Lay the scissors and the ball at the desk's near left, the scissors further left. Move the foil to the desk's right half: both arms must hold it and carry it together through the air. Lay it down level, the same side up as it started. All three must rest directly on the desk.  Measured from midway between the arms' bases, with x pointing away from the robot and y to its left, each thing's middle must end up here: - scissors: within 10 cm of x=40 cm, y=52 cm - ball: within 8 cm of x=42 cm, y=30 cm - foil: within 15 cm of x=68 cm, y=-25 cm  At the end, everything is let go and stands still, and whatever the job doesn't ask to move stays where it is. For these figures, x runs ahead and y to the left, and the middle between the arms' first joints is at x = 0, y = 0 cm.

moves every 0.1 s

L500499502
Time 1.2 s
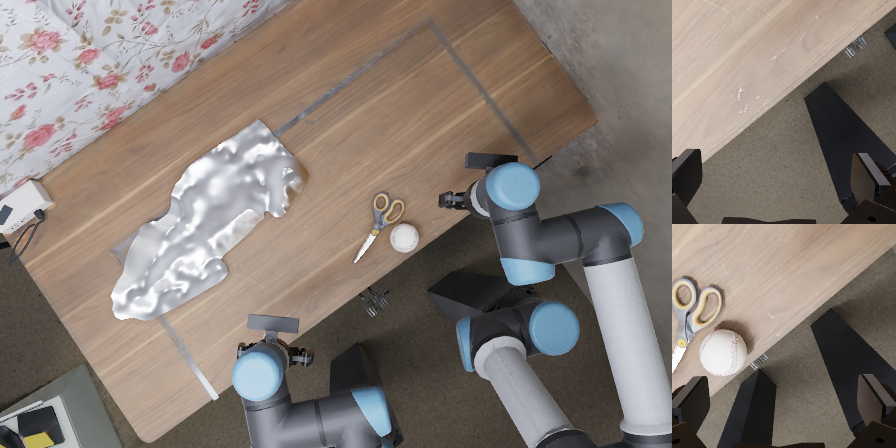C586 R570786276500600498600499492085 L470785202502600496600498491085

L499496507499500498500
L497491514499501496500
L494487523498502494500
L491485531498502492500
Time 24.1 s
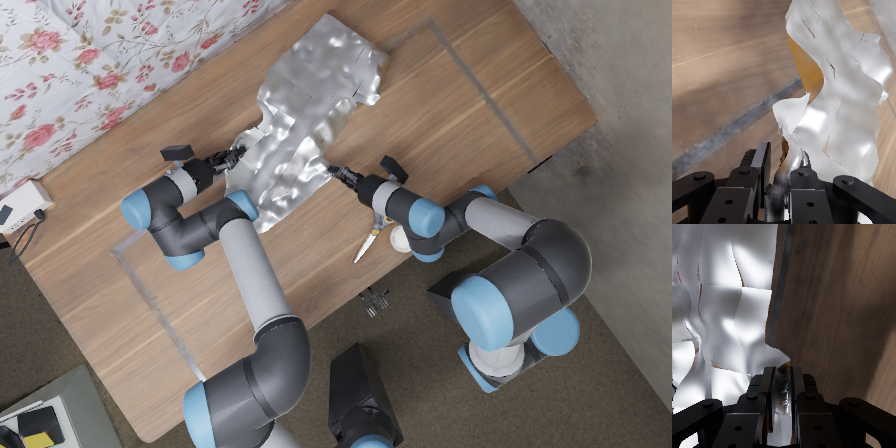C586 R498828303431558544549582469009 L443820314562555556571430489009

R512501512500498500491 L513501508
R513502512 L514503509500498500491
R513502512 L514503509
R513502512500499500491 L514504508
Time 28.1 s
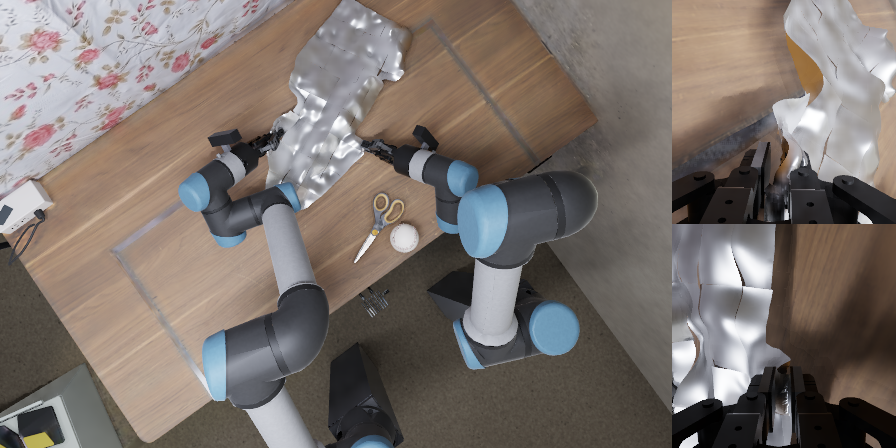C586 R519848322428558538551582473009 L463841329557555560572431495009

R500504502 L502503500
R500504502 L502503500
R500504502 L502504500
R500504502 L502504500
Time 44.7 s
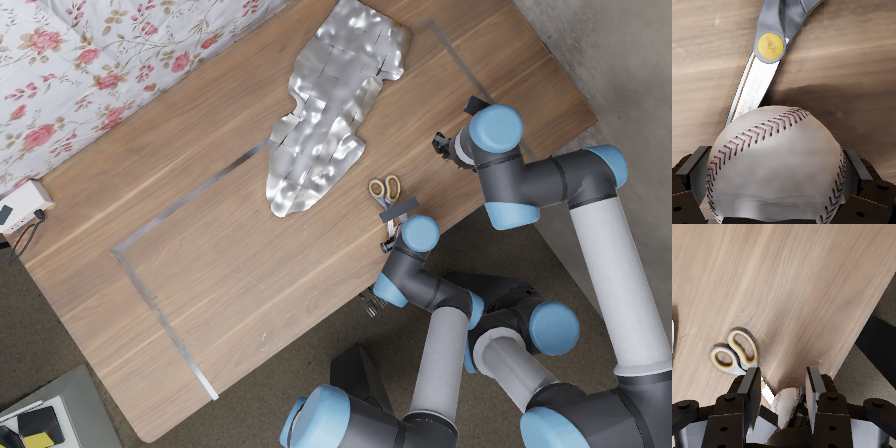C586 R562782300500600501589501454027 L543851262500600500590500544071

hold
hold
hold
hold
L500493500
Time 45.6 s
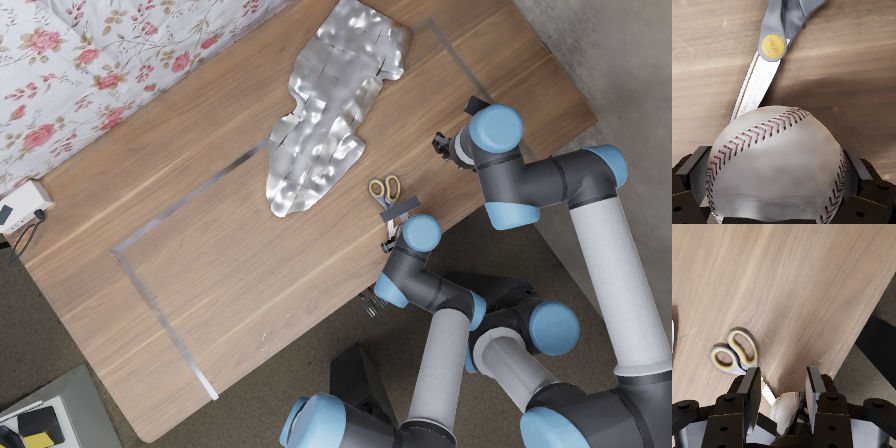C586 R562782300500600501589501454027 L543846262500600500589500545071

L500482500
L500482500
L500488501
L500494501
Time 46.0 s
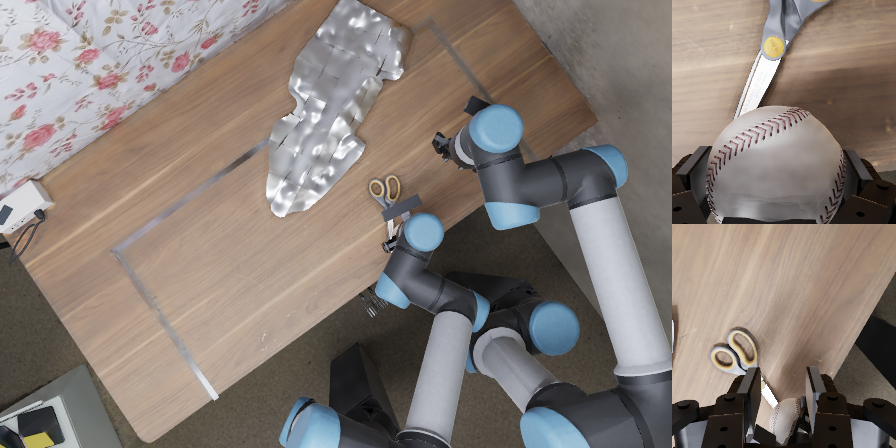C586 R562782300500600501589501454027 L543840262500600500589500545071

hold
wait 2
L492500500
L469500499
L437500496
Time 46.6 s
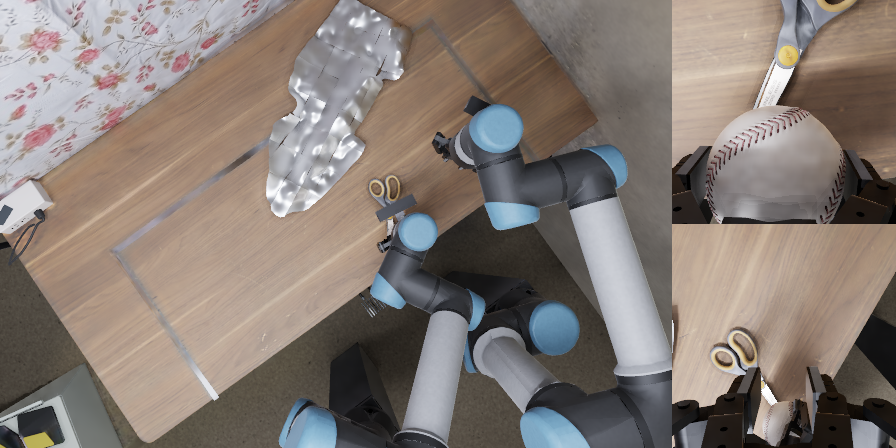C586 R562782300500600501589501454027 L540840262500600500589500545071

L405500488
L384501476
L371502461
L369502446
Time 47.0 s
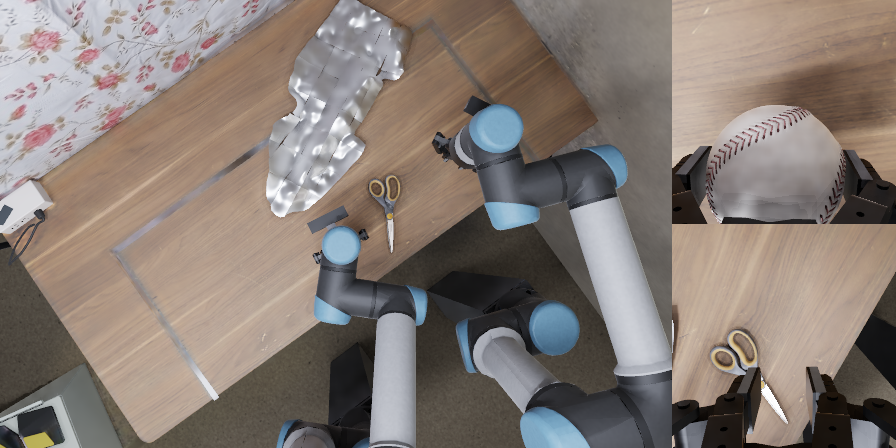C586 R562782300500600501589501454027 L502840256500600500589500545071

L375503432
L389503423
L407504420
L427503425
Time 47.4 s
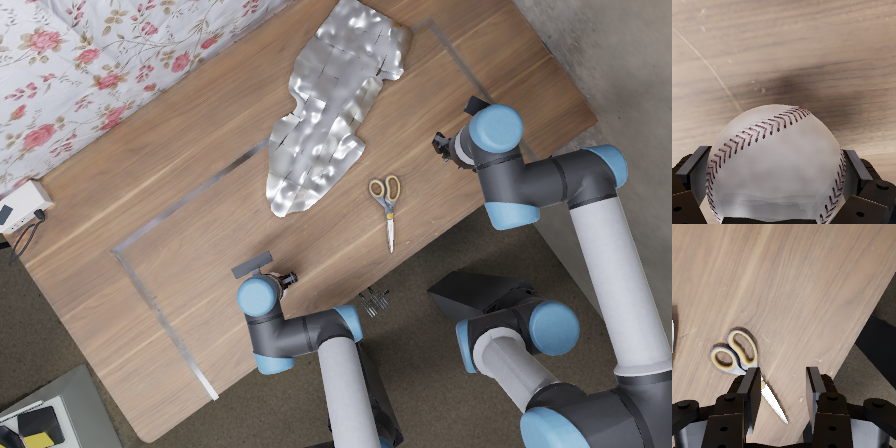C586 R562782300500600501589501454027 L457841227500600500589500545071

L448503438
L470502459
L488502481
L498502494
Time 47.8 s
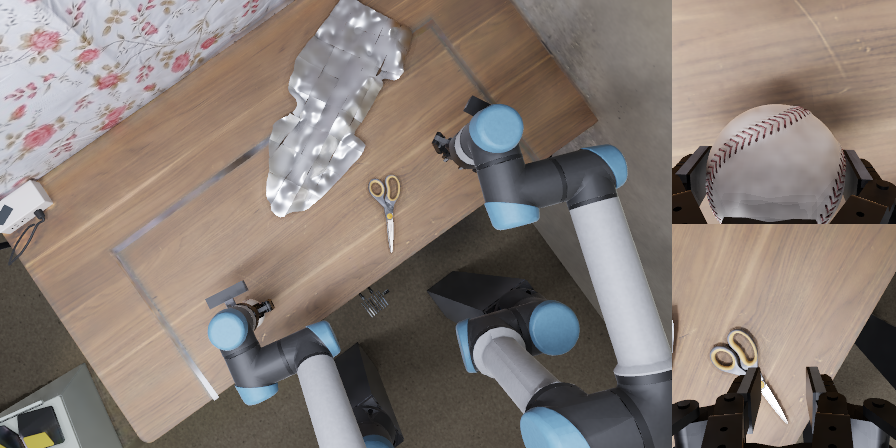C586 R562782300500600501589501454027 L447841214500600500589500545071

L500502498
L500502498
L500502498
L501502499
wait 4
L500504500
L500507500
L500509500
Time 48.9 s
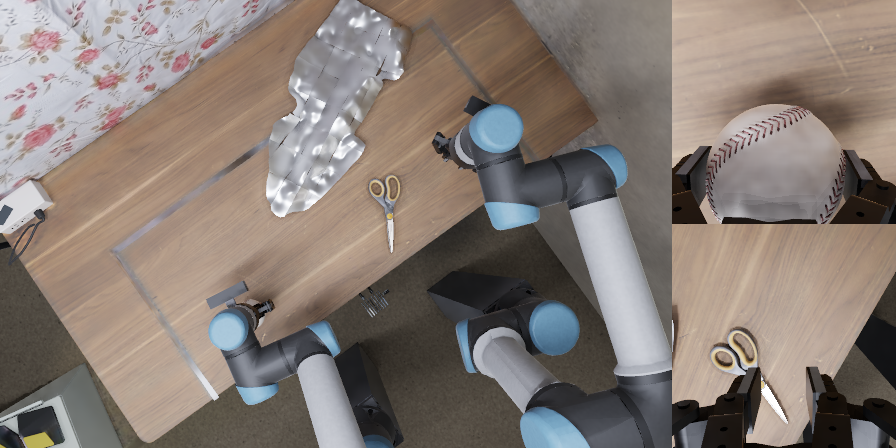C586 R562782300500600501589501454027 L447843214500600500589500545071

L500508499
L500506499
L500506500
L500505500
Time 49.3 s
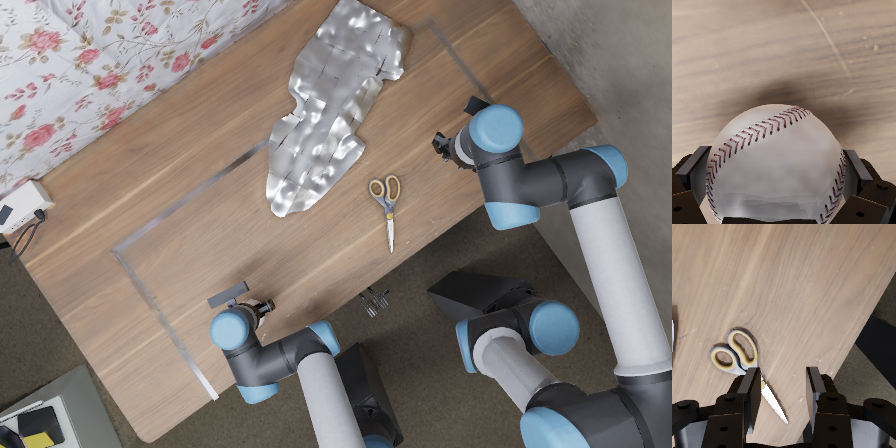C586 R562782300500600501589501454027 L447845214500600500589500545071

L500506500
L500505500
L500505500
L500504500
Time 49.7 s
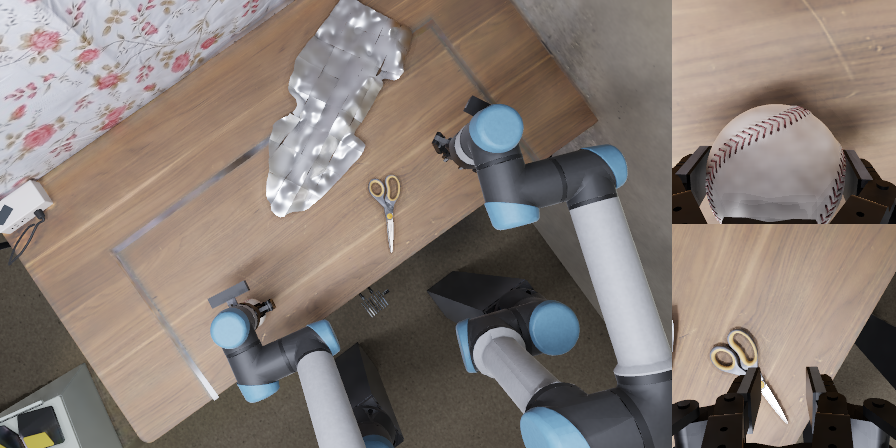C586 R562782300500600501589501454027 L447847214500600500589500545071

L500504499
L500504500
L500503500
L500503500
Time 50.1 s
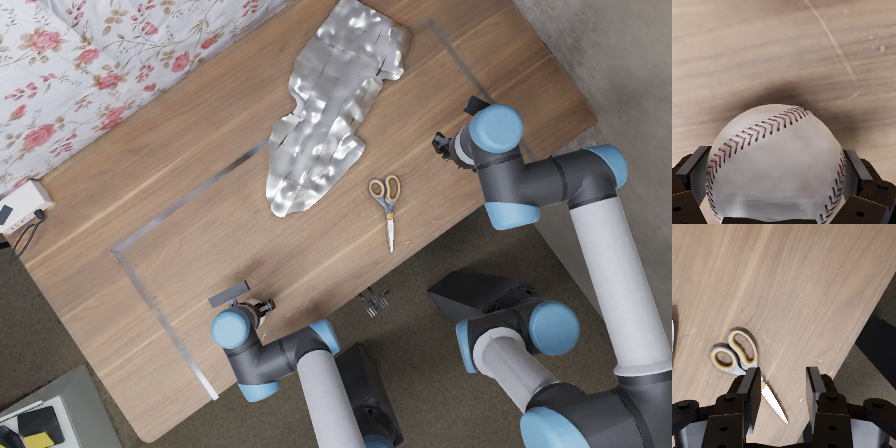C586 R562782300500600501589501454027 L447848214500600500589500545071

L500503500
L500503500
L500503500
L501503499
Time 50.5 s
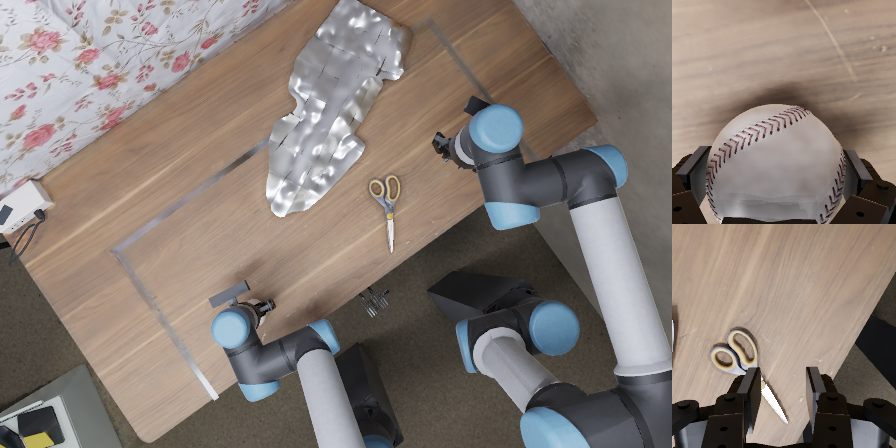C586 R562782300500600501589501454027 L447849214500600500589500545071

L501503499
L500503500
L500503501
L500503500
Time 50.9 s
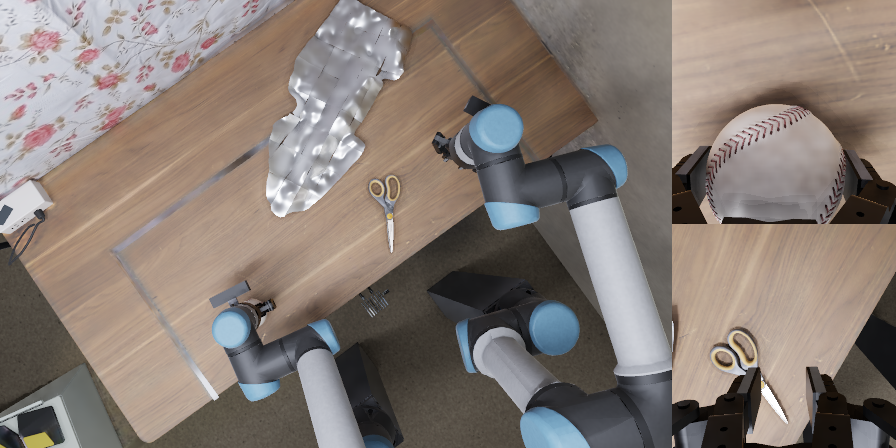C586 R562782300500600501589501454027 L447850214500600500589500545071

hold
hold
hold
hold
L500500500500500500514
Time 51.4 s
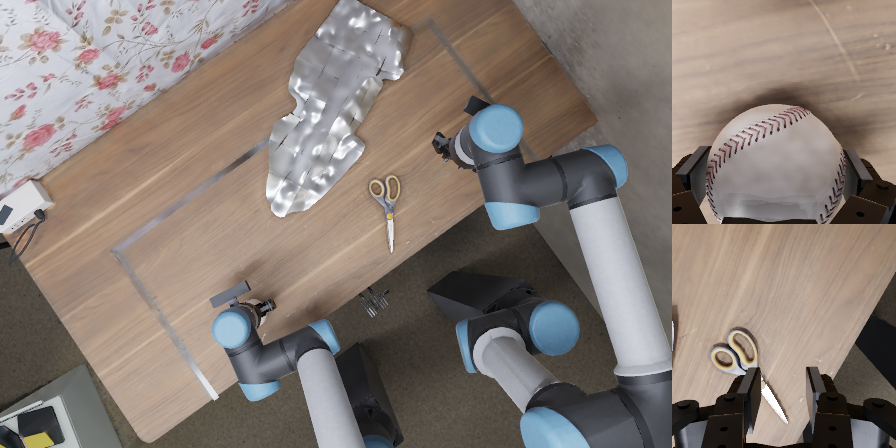C586 R562782300500600501589501454027 L447850214500600500589500545071

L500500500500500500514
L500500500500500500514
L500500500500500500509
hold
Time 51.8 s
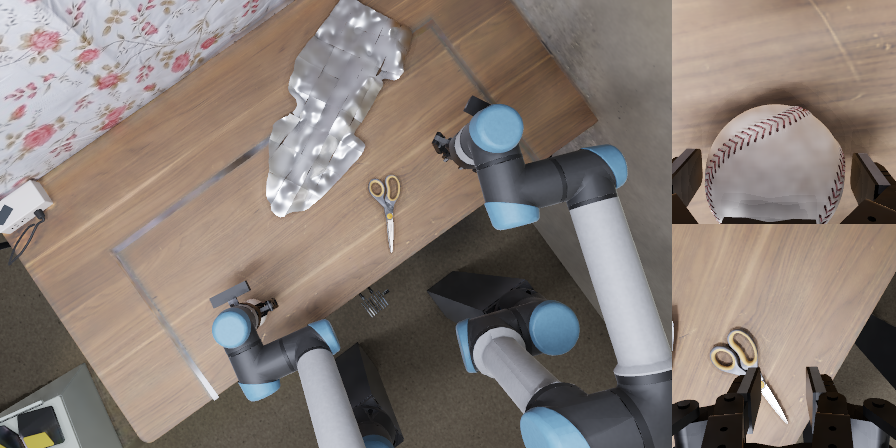C586 R562782300500600501589501454027 L447850214500600500589500545085

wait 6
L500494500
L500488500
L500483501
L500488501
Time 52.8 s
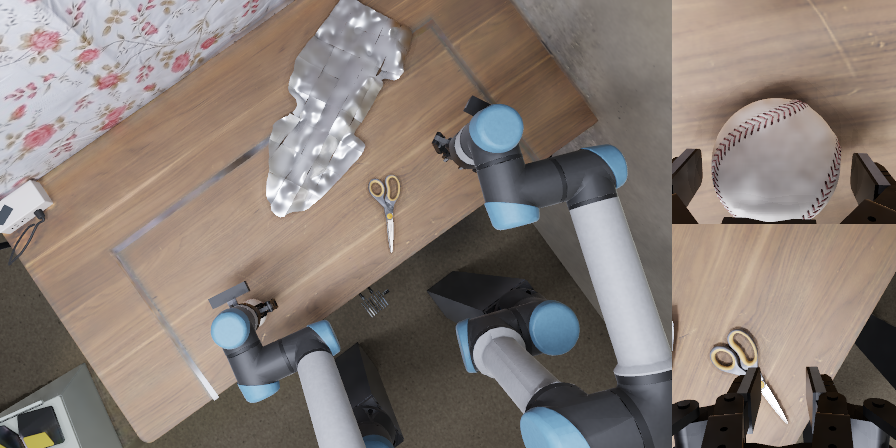C586 R562782300500600501589501454027 L447847214500600500589500545085

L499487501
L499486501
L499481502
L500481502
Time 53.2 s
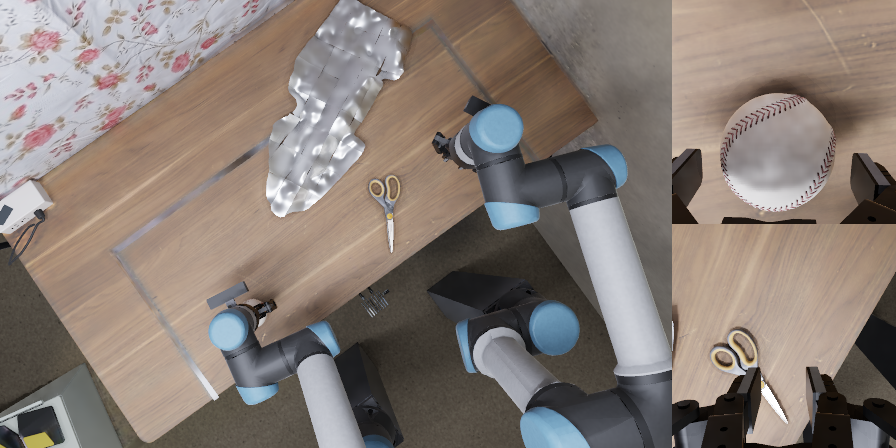C586 R562782300500600501589501454027 L447843214500600499589500545085

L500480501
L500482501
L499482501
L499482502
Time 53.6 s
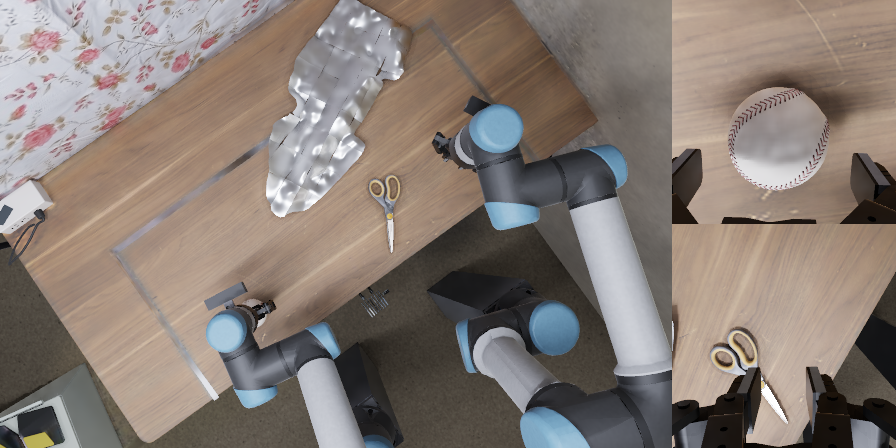C586 R562782300500600501589501454027 L447837214500600499589500545085

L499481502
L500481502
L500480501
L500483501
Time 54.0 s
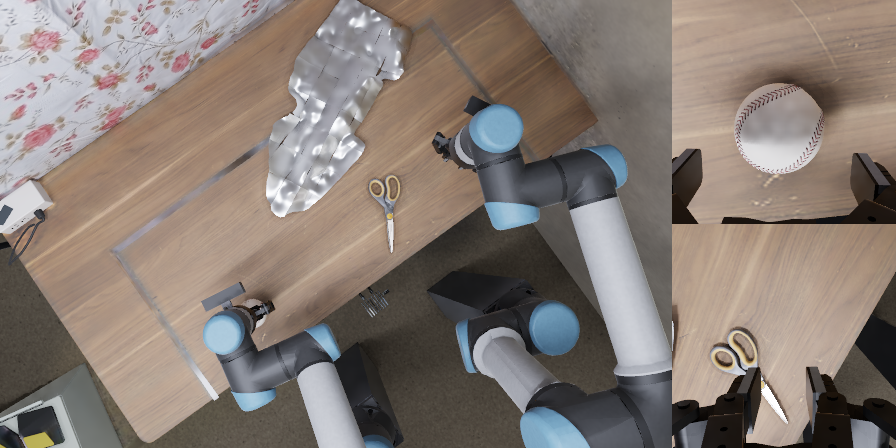C586 R562782300500600501589501454027 L447831214500600499589500545085

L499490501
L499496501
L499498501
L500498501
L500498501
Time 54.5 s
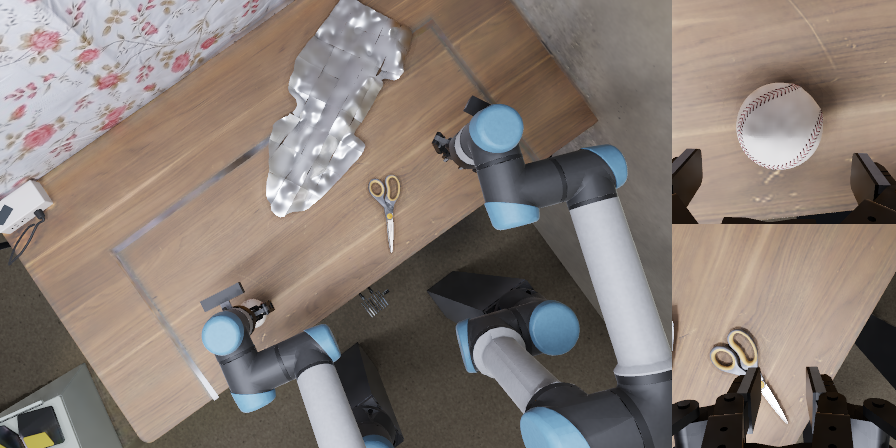C586 R562782300500600501589501454027 L447830214500600500589500545085

L500498501
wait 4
L503500507
L514501527500503500500
L531503555500507500500
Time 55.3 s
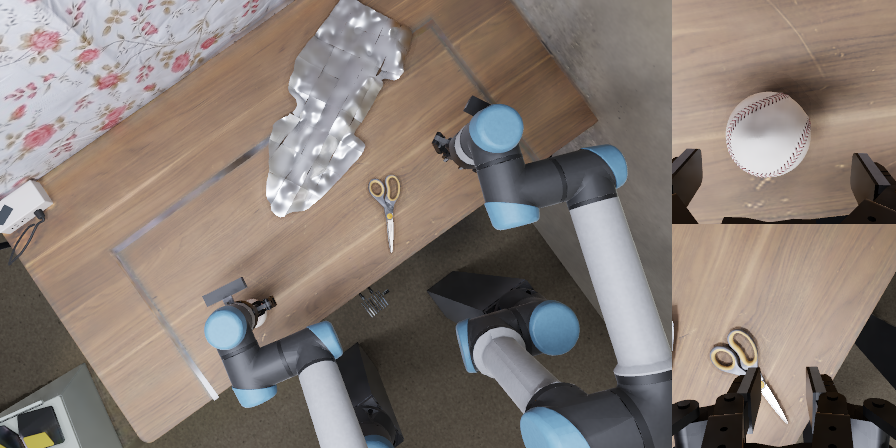C586 R562782300500600501589501454027 L448829217500600500590500545085

L552506581500512500500
L575510597500514500500
L597514603500515500500
L617518598500515500500
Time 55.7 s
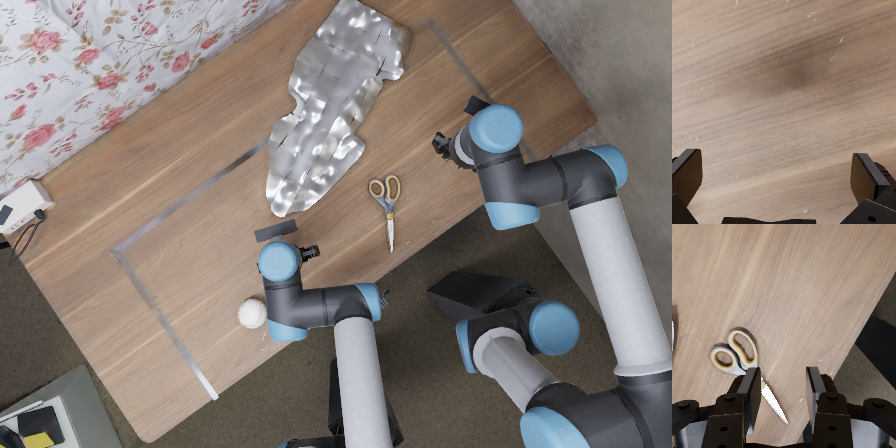C586 R562782300500600501589501454027 L472832248500600500596500530085

L580513560500510500500
L586515550499510500500
L593517544499510500500
L623522551499513500500
